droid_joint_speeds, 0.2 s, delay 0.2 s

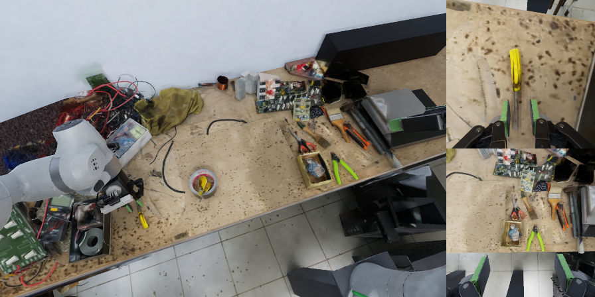R joints 23 -70 -26 -159 -31 119 15, 351 -380 392, 49 1 -87, 3 -100 0, 87. L joints 29 31 -28 -121 11 123 161, 459 320 22, -42 -9 -90, -22 97 1, 30. Camera 214 77 775, 43 -13 -89, -30 -96 0

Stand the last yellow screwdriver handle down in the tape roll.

[0.00, 0.00, 0.00, 0.00, 0.00, 0.00, 0.00, 0.00, 0.03, 0.01, -0.03, 0.00, 0.02, -0.01, -0.01, 0.66]
